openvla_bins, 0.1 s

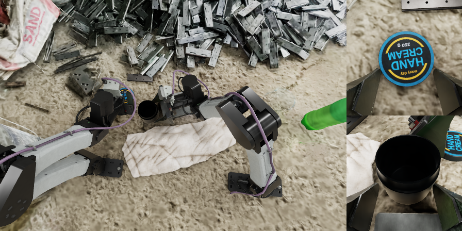R -79 -16 722, -96 27 9, -23 -92 30, 87. L -224 -65 754, 11 -61 78, 99 10 -6, 87. Camera 718, -3 -28 -96

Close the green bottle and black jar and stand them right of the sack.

128 128 128 128 128 128 255 128 128 128 128 128 128 255
